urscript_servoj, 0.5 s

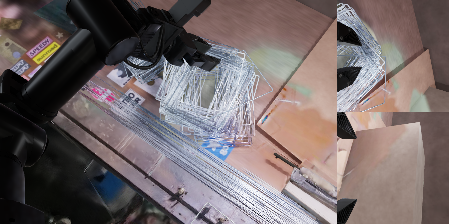R joints 1 -11 -31 -146 -3 67 45, 481 -337 222, 93 25 -28, 26 -96 0, 103. L joints -44 48 -14 -102 47 78 -15, 606 303 159, 63 -31 -71, -44 -90 0, 40. Camera 103 42 882, 39 30 -87, 62 -79 1
servoj([0.0107, -0.1936, -0.5391, -2.5492, -0.0557, 1.1648, 0.7822]) # right
rq_move(0) # right
servoj([-0.7674, 0.8311, -0.2482, -1.7880, 0.8121, 1.3623, -0.2598]) # left
rq_move(155) # left

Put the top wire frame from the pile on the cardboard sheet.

servoj([-0.7588, 0.8308, -0.2439, -1.7868, 0.8158, 1.3603, -0.2495]) # left
rq_move(211) # left
